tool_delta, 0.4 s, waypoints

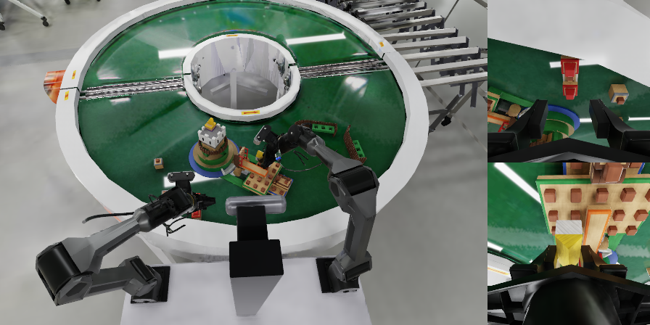R 91 829 603, -43 87 26, -50 1 -87, 31. L -156 797 385, -1 91 41, -100 3 -9, 50. Camera 920, 1 82 57, 100 -1 0

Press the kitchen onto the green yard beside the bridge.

R507506509498501499469 L500500500500500500501
